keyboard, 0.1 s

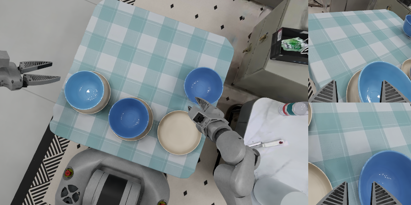R 175 852 68, -18 86 48, 56 -31 77, 38. L -387 801 191, 70 67 25, 56 -30 -77, 71. Camera 976, 1 100 9, 100 -1 0

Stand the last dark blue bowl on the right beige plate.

R> f9 w4
